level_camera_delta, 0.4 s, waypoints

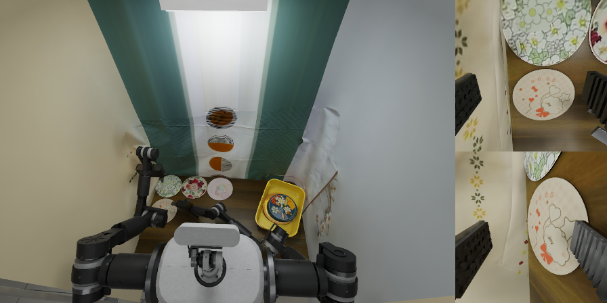R -326 1194 541, -83 42 36, 43 90 -7, 62. L -460 1105 675, 0 100 0, 100 0 -3, 80. Camera 1276, -1 77 63, 100 1 0

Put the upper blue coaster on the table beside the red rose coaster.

R588475569527492463498 L500500500500500500501
